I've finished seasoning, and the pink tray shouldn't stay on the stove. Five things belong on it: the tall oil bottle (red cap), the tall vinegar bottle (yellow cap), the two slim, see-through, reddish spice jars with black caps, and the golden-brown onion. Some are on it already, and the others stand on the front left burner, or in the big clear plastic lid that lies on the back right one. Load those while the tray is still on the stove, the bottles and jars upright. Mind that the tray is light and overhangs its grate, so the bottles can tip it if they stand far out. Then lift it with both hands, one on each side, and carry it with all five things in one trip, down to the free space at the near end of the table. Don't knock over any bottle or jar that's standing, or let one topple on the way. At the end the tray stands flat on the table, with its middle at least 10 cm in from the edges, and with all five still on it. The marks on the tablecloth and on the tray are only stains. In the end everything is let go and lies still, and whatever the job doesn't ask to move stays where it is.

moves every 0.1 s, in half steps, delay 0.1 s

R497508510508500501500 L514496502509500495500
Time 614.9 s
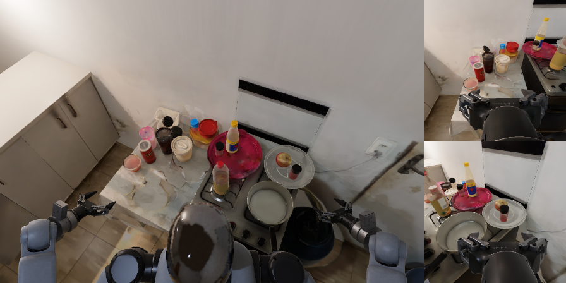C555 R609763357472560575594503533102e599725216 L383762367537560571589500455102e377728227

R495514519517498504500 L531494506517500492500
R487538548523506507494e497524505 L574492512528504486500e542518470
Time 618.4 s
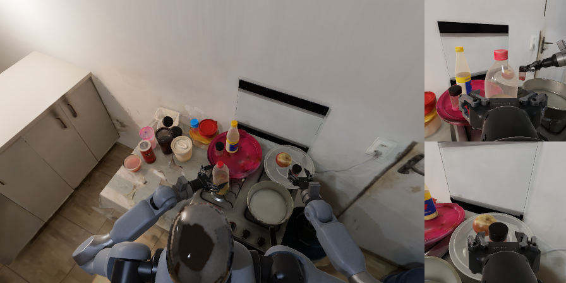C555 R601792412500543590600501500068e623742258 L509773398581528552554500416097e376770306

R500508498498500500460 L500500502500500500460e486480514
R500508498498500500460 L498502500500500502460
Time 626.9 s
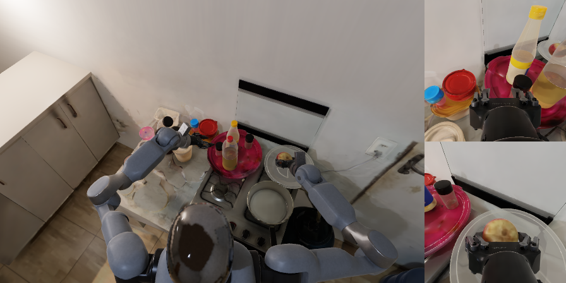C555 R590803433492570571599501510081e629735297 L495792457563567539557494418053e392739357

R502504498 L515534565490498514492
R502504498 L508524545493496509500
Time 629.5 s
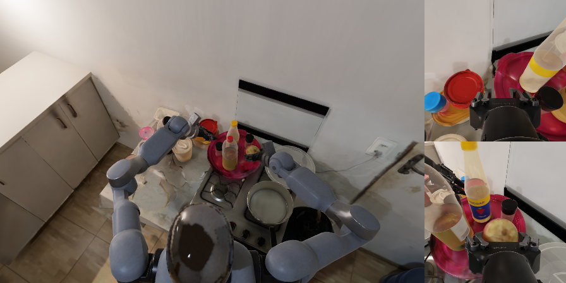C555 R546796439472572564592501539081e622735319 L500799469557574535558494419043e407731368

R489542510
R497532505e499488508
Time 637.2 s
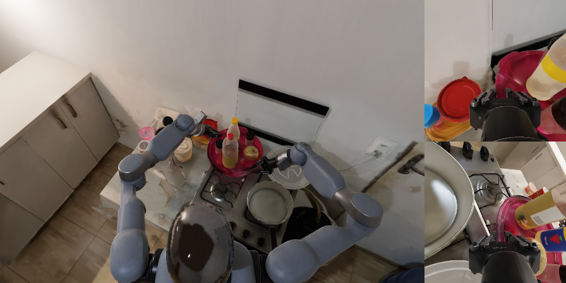C555 R543802415432572514455445570020e623721324 L507801474557574536558494419023e417727372

R498496502
hold
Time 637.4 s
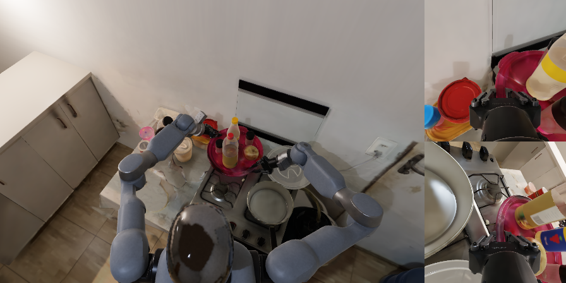C555 R543802415432572514456445570020e623721324 L507801474557574536558495419023e417726372

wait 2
R486498498 L490500499
R473498496502502500490 L481500497500502500490
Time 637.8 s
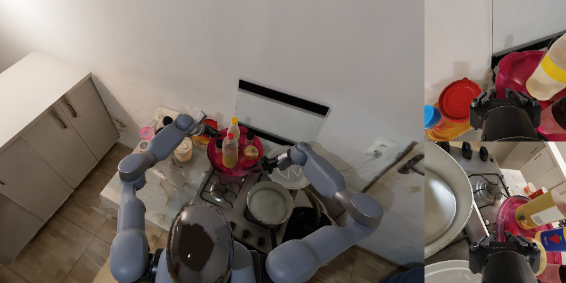C555 R543802415432572514456444570020e623721324 L507801474557574536558495419023e417726372

R448496489502506500490 L461498493500506500490
R429496482500506500490 L448498491500508500490
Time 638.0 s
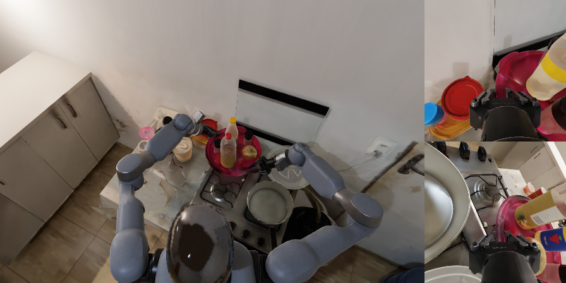C555 R540802415432572515456444570020e623721324 L505800474558573536558495418023e416726371

R401496473500508498490 L427498486500510498490
R385498470500510498490e489528512 L413498486500512498490
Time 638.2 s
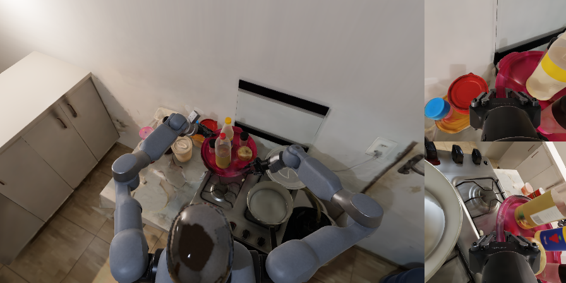C555 R533801414432572517459444572020e623721324 L499800473559573534555495417023e412725371

R366494464502508500490e481538521 L402500481500512500490e445478483
R361494461502508500490 L401498481500512500490
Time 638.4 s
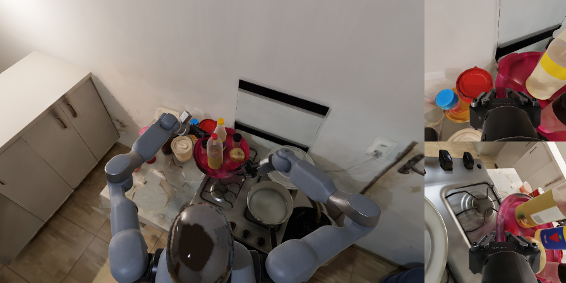C555 R519801411435573522463444574020e621724326 L488799472561572532551495414023e405723368

R359496457500508500490 L399500474500512500490
R362498454502508500490 L401502469500512498490
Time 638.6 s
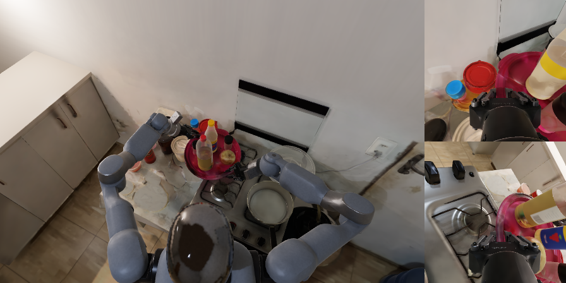C555 R509800409436573524465444575020e620726328 L480799471562572530548495412023e401721367

R366502448502506500490e448552548 L404506463500512498490
R369504443502506500490e438562549 L403508457498510500490
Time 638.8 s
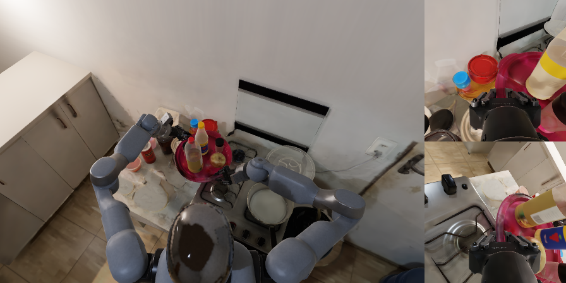C555 R493800404438573528469444577020e614731335 L466798467564572527543495410023e393720363

R372508439500506500490 L404512449498510500490
R376510436502504500490 L408512446498508500490e441514456
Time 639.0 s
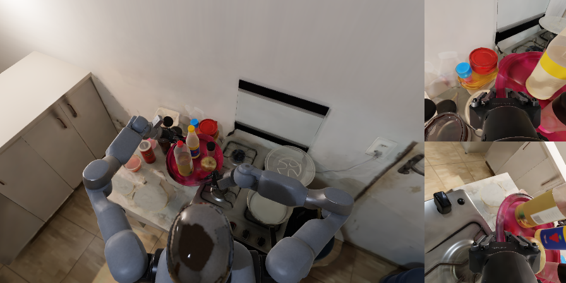C555 R480801398439573530471445578020e608737340 L456799463565572524540495408023e388720360

R381514432502502500490 L411518440498506500490e438518448
R387520427500502500490 L416522433498506498490
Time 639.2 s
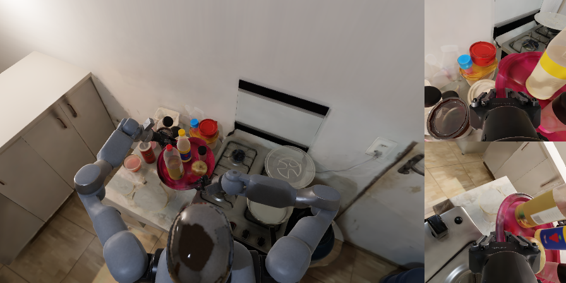C555 R468801393440573532474444579020e600741345 L445800458565572523538495407023e381721355

R391526424499494504490e422520547 L415526427498506498490
R435518452502498500490e423356600 L455518454
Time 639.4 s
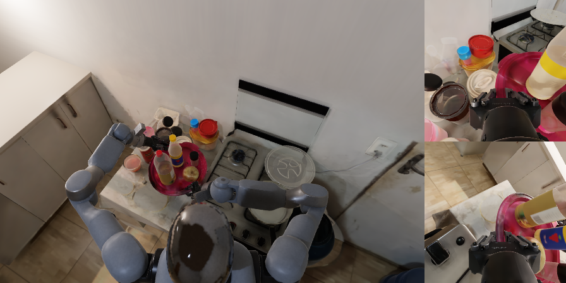C555 R456803386439573531475445579020e592744350 L436802451566572522536495407023e375721350

R443522455503504494490 L455520454498504500490
R445542455509504489490e356342599 L446530449502506498490
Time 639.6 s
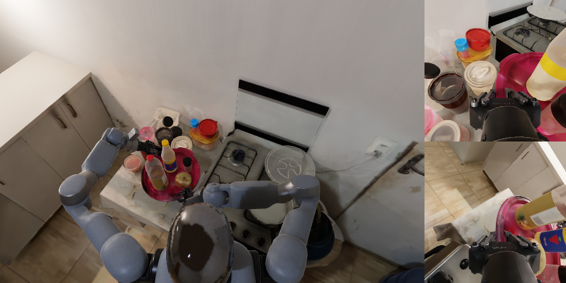C555 R448804380437572530477446581020e584735358 L430804446566572520535495406023e371721346

R433564441509500491490e345420564 L426554434
R454584444507498491490 L445578437e476532459
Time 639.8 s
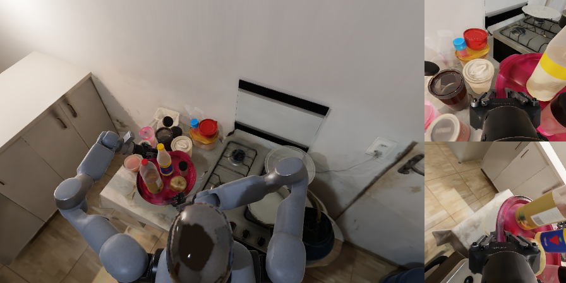C555 R442805376438572532479445581020e573722366 L426805443568571520533496406023e369721343

R470588456503498495490 L465580448e486538470
R485598464 L482586458
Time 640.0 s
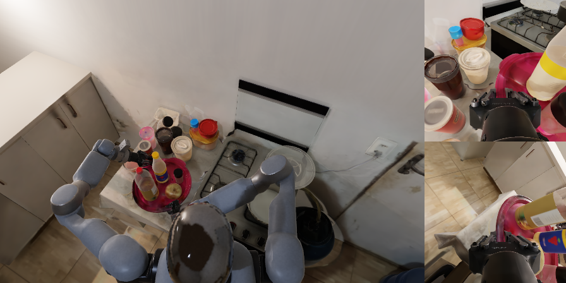C555 R436814369440572534477444579020e560723369 L419815435567571520533495406023e366725338

R493602467 L489592461
R498602474 L492592469
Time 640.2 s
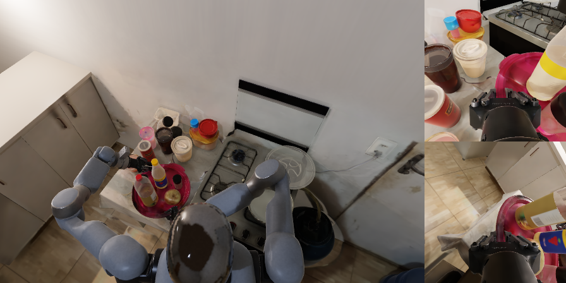C555 R434823365440572533477444579020e556730368 L417823432567571520533495406023e366729336

R499600478 L492592471
R500596486 L493588479
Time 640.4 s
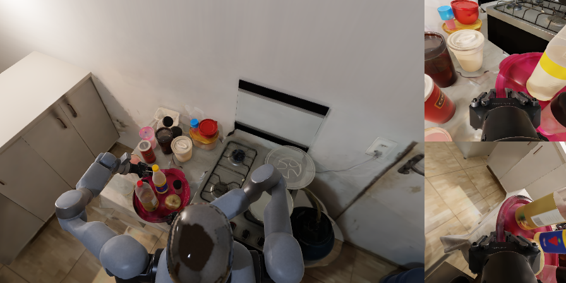C555 R433832362440572533477444580020e554736367 L417832429567571520533495406023e367732336

R503594490 L494586483e529556508
R505584495 L496576488e531556508
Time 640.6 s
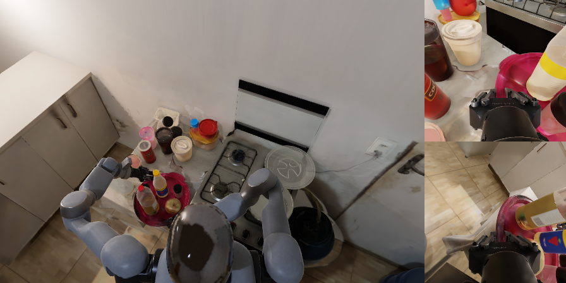C555 R432839361440573533477444580020e552740366 L416839428567571520533495406023e369735337

R504572497 L495566491
R504554499e501546478 L495546493
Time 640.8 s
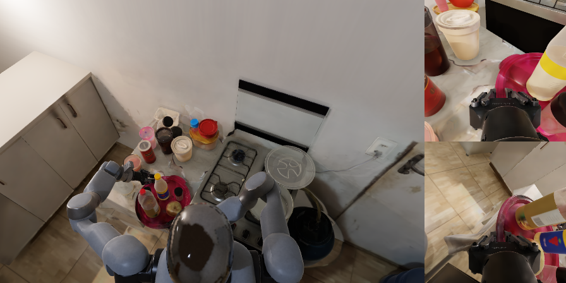C555 R432848360440573533477444580020e550746363 L416848427567571520533495406023e372742338

R504540499e507540479 L495534493
R504522499 L497518492
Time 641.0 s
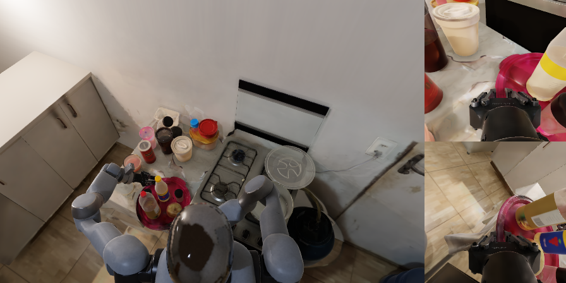C555 R432853360440573533476444579020e549749362 L416852426567571520533495406023e374744339

R504510501 L495508495
R505506503 L497504496
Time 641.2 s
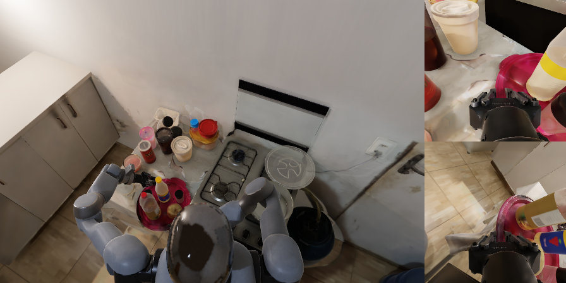C555 R432854359440573533476444579020e550751361 L416853426567571519533495406023e375745340

R504506501 L497504496
R504506501 L497504496
R504506501 L497504494
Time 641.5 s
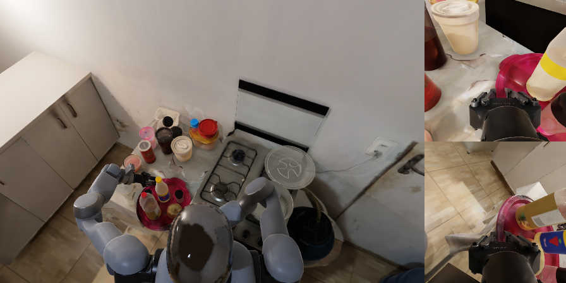C555 R432854359440573533476444579020e550751361 L416853426567571520533495406023e375745340

R502504502 L497504494
R502504502 L499504496
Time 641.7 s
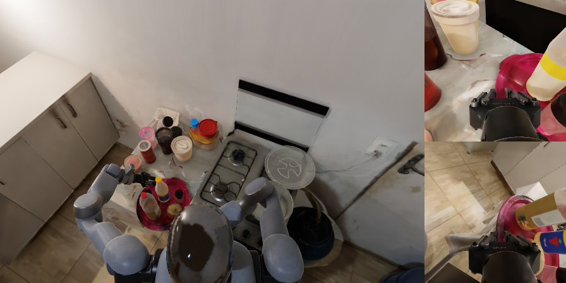C555 R432854359440573533476444579020e550751361 L416853426567571520533495406023e375745340

hold
hold
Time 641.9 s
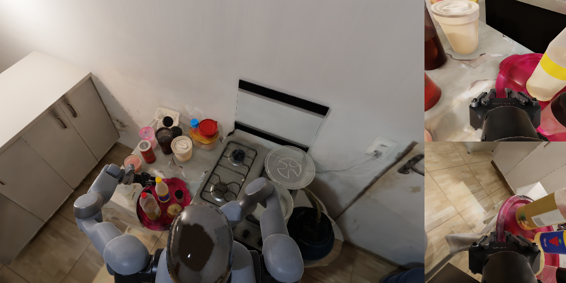C555 R432854359440573533476444579020e550752361 L416853426567571520533495406023e375745340

R502506502 L499506496
R502510502 L499510496
R502510502 L499510496
R502510502 L499512496
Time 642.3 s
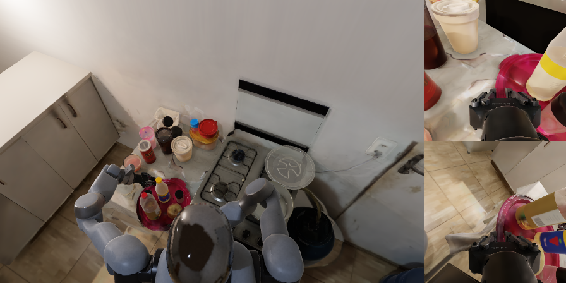C555 R433855360440573533476444580020e550752360 L416854426567571520533495406023e376746340

R502512500e509520489 L499514496
R502514500e510524486 L499514494
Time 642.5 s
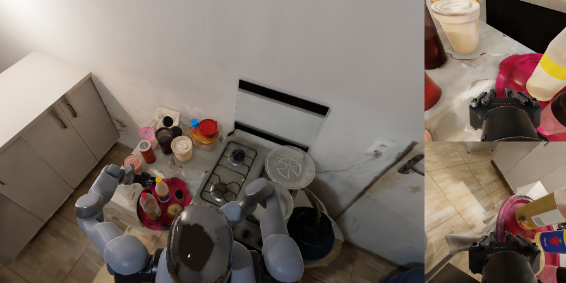C555 R433856360440573533476444579020e550753360 L416855427568571520533495406023e376746340

R502510498 L499512494
R500508498 L497512494
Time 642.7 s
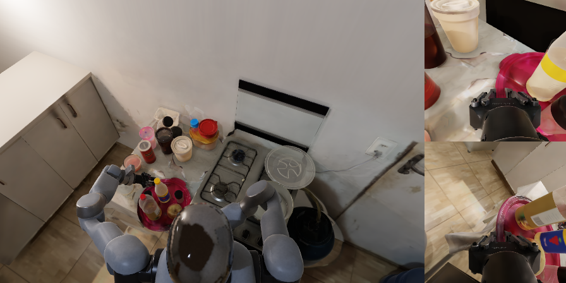C555 R433857360440573534476444579020e551755359 L416855427568571520533495406023e377747340

R500500500 L500500500
R500500500 L500500500500500500490
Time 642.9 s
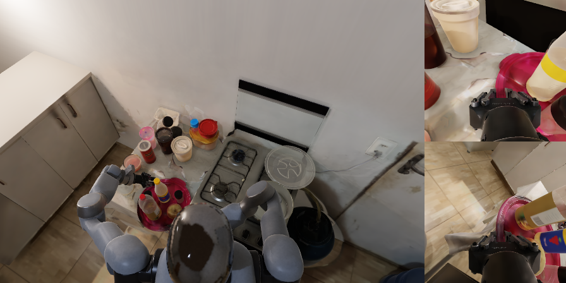C555 R432857360440572534476444579020e551755359 L416855427568571520533495406023e377747341

hold
hold
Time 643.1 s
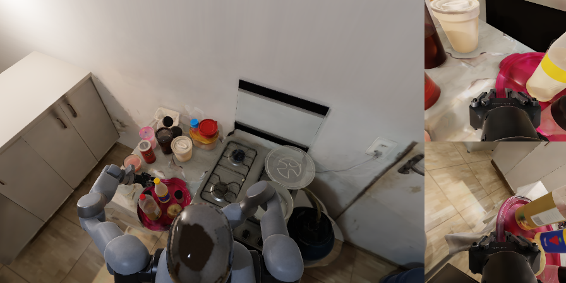C555 R432857360440573534476444579020e551755359 L416855427568571520533495406023e377747341

hold
hold
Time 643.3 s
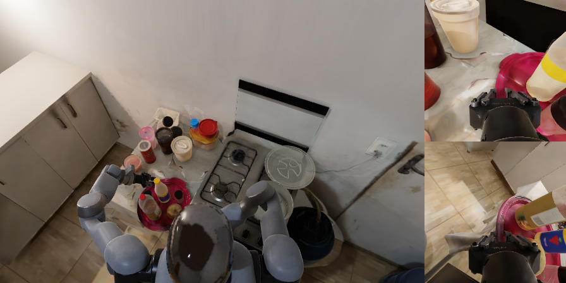C555 R432857360440573534476444579020e551755359 L416855427568571520533495406023e377747341

R502500498500500500514 L498502500500500500514
R501500496500500500509 L498502502500500500506
R505496493500500500522 L498502502500500500519
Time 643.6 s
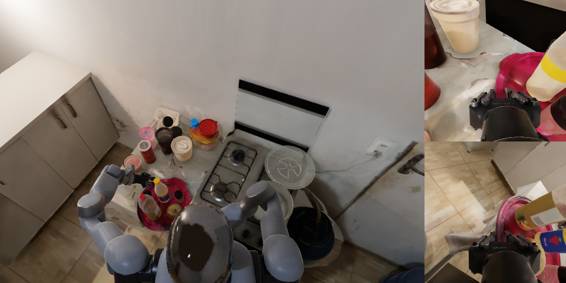C555 R432856360440572534476443579024e551755359 L416855427568571520533495406026e378747341

R508496487500498500516 L498502502500500500514
R519486479498498500510e529504494 L484486498500498500510
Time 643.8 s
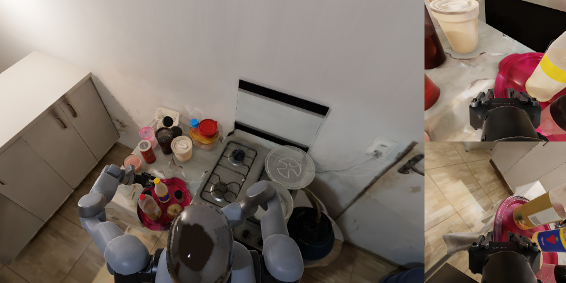C555 R432856361440572535477443579032e552755359 L416855427568570519532495406033e378747341

R528476472e540502495 L469472494
R543458462 L446450489
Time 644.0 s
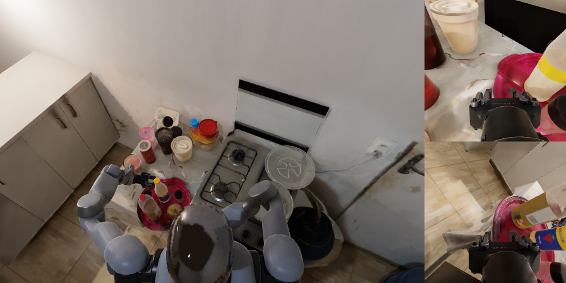C555 R435853361440572535477442578042e555754359 L415854426568570519532494406042e376746340

R550442453 L438436486
R541450458 L448446491
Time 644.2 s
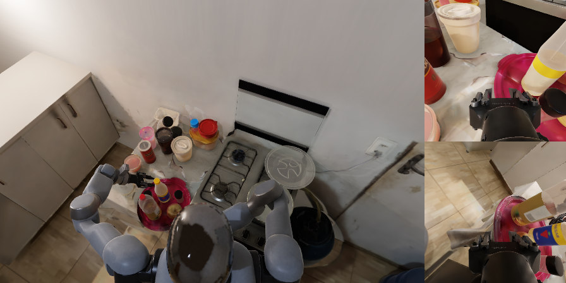C555 R440849358440572535477442578042e560753359 L409848424568570519533494406043e372743337

R527464464 L465462493
R515484476 L487482496
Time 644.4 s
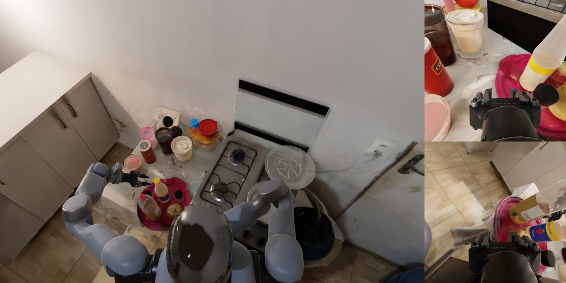C555 R443844355440572535477442578042e565751359 L403843423568570520533495406043e369739335

R506498483e499492504 L492494503
R504506485e495496505
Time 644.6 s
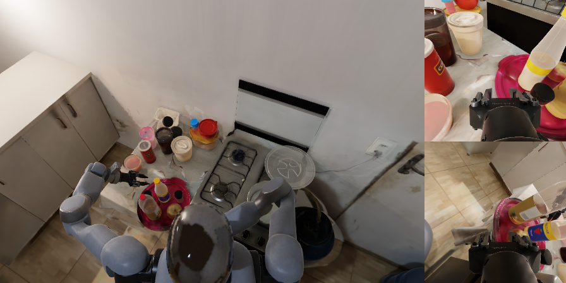C555 R444842355440572535477442579042e566749359 L402841423568570520533495406043e368738334

R504506483
R503508481
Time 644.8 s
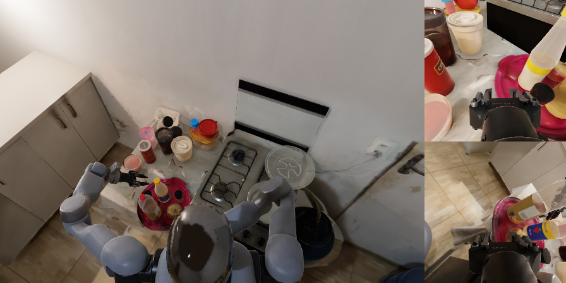C555 R444841356440571536478442578042e566749360 L402842423568570520533495406043e368738334

R503508481
R502506486
